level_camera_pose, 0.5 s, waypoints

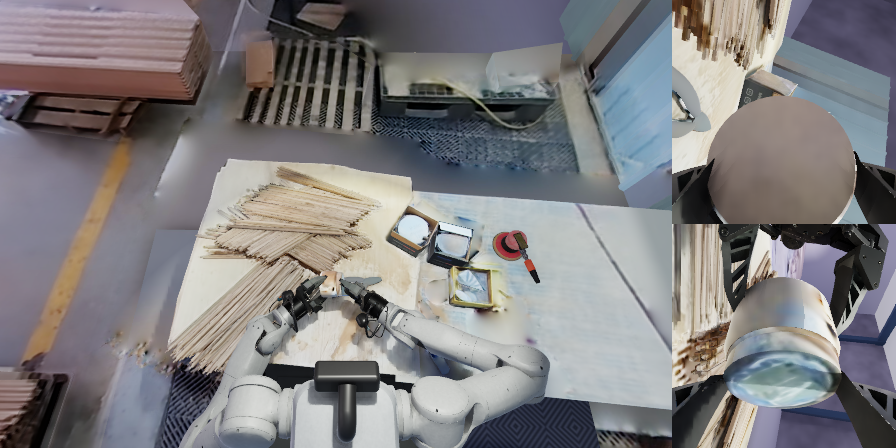R 13 1143 304, -80 16 58, -16 -99 5, 76. L -36 1150 308, 76 13 64, -16 -92 37, 78. Camera 1297, -1 91 42, 100 1 0
R503786326420516558484401505076 L491788327576513564484408537078

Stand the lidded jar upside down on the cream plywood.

R503786326420516558484401505082 L491788327575514564486408536037
